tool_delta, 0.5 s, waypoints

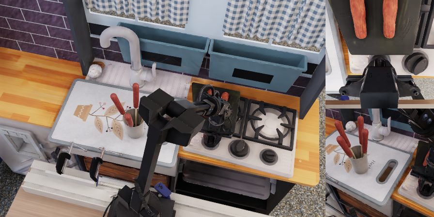R 144 849 460, 0 100 -1, 97 -1 -23, 23. Camera 878, 1 84 55, 100 -1 0

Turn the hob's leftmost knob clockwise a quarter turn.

R500500500501499499482
